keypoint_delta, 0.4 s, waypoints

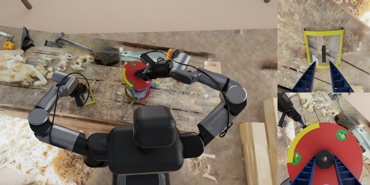R 11 964 421, -68 70 19, 46 21 86, 37. L -383 1178 362, 2 100 -1, -92 1 -38, 29. Camera 1271, 1 95 30, 100 -1 0

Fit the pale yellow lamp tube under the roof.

R470495495567550521528527462 L500500500496500499504499502
